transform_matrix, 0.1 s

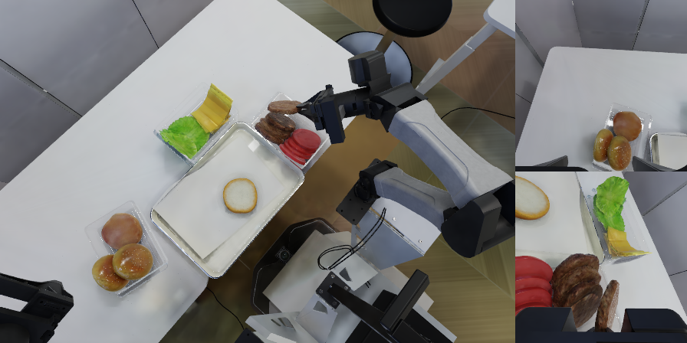R 273 -316 110, 68 51 -53, 72 -34 60, 11. L 347 300 297, 72 2 -69, 3 -100 0, 74. Camera 153 5 765, 15 -18 -97, -77 -64 0
right matrix: -0.127 0.724 0.678 0.273 0.791 -0.338 0.510 -0.316 0.599 0.601 -0.530 0.110; gripper: 0.011
left matrix: 0.690 0.033 0.723 0.347 0.025 -0.999 0.021 0.300 0.723 0.004 -0.690 0.297; gripper: 0.074

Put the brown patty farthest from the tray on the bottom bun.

right matrix: -0.154 0.607 0.780 0.263 0.905 -0.230 0.358 -0.284 0.397 0.761 -0.514 0.144; gripper: 0.001
left matrix: 0.690 0.033 0.723 0.347 0.026 -0.999 0.021 0.300 0.723 0.004 -0.691 0.297
